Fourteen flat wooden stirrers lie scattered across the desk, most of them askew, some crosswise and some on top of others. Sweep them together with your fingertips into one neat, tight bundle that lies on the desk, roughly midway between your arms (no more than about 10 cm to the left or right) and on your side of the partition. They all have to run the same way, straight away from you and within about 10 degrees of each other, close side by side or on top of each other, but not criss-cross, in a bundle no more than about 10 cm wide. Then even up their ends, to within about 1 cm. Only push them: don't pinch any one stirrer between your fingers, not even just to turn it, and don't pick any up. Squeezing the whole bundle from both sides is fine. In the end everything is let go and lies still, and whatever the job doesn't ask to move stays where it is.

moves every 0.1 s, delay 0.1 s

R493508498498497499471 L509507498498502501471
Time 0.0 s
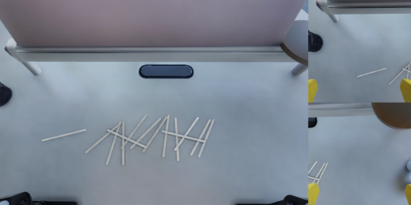C563 R590566302499589545600503496094 L411566305501589546600500497094

R487516496497495498471 L518515497497503502471
R480524493495492496486 L527521495496504502487
R476524491496490495500 L529521494496503503500
R483513492499493496500 L519513495498501503500
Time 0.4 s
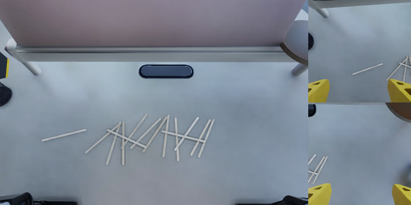C563 R585574300498593538600501503066 L419573304504592540599500490066

R483514492500493496500 L518513496499500503500
R480519493499492495500 L521516496499501503500
R481517492499493496500 L519514495499501503500
R481519493498493496500 L519515496498500503500
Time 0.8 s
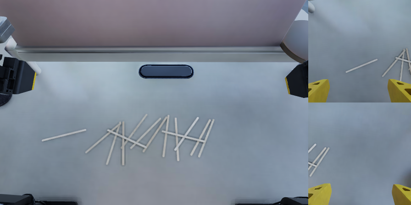C563 R578582298497595532599498514066 L427579302503594535599502484066

R479520492498492495500 L522516496498501503500
R480518492498493496500 L520515497498501503500
R480520493498493496500 L522518497498501503500
R479522493498493496500 L525521498497501503500
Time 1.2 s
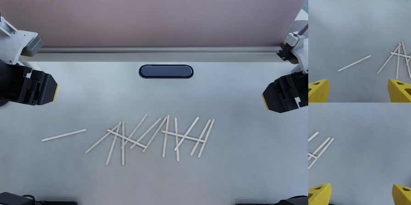C563 R571590295498597526597495525066 L435585299503595531598504479066

R481520493498493496500 L523521498496501503500
R481520493498494496500 L524523498496501503500
R480522495498493496500 L526524498496501504500
R480523494497493496500 L527524497496502504500
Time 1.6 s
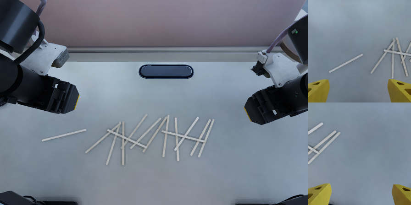C563 R564598293500598521594493535066 L444592298501597526596506473066

R480525494496493496500 L528525497496502504500
R480526495496493496500 L529526497496502504500
R479527494495493496500 L531528496495502504500
R486519496497496497500 L521520498496500503500
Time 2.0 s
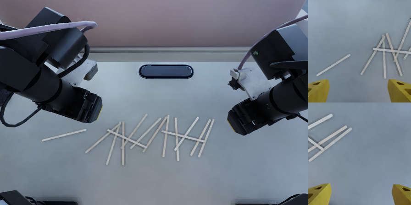C563 R556607290502599516589491545066 L454601296499598519594507466066

R484519496497495497500 L521520497497501503500
R481522496497494496500 L525521497497502502500
R476529493495492495500 L532527496496504503500
R479529493494491495500 L532530495494504504500
